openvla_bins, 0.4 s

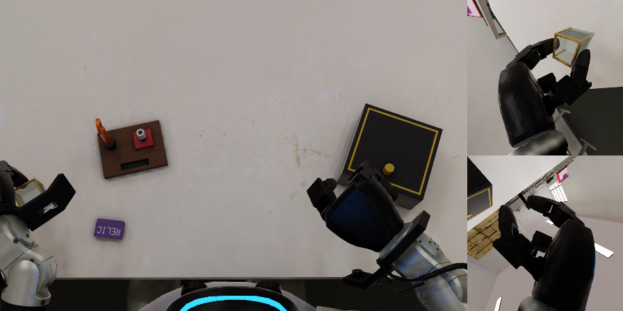R 162 48 780, 7 -43 90, -94 -34 -9, 30, tips 4 65 131, 3 104 127, -40 44 61. L -320 66 838, 19 14 97, 53 82 -22, 39, tips -4 -63 132, -5 -109 134, -41 -42 56. Camera 874, -1 -34 -94

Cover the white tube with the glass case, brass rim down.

86 109 119 97 83 125 127 127 124 129 127 131 129 128 128 128 162 120 122 166 118 167 0 128 128 128 128 128 128 128 128 128
